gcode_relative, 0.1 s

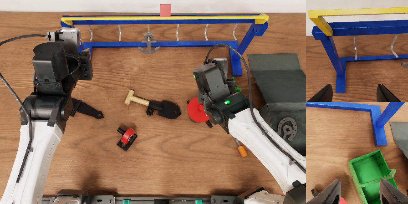R 363 -168 167, 64 -25 -72, -9 -97 24, 42. L 404 232 291, 86 -4 -51, -4 -100 1, 45. Camera 42 35 898, 34 -1 -94, 0 -100 0

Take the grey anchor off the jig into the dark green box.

T1 G91 G1 X8.6 Y22.7 Z-0.8 A0.1 B-3.6 C1.9 S41.7
T2 G91 G1 X0.0 Y0.0 Z0.0 A0.0 B0.0 C0.0 S46.0
